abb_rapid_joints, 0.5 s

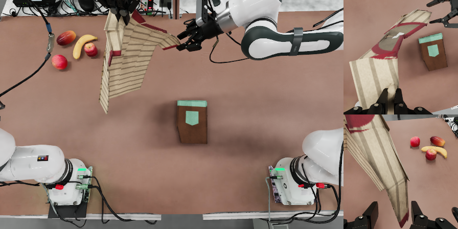R joints -40 52 94 -118 -34 152 -25, 458 -2 382, 5 78 -63, 100 -7 -1, 50. L joints 3 8 -64 -57 9 62 -39, 331 152 629, 0 -1 -100, -27 -96 1, 12. Camera -94 19 1036, 36 2 -93, 0 -100 -2
T_ROB_R: MoveAbsJ [-40.2,51.7,94.2,-117.6,-34.1,152.2,-24.7], vmax, fine, tool0;
T_ROB_R: g_MoveTo 50.3;
T_ROB_L: MoveAbsJ [3.3,8.2,-63.7,-57.2,8.9,61.8,-39.2], vmax, fine, tool0;
T_ROB_L: g_MoveTo 11.8;

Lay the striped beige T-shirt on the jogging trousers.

T_ROB_R: MoveAbsJ [-38.3,51.6,91.7,-117.4,-34.8,154.3,-25.1], vmax, fine, tool0;
T_ROB_R: g_MoveTo 10.0;
T_ROB_L: g_MoveTo 0.0;
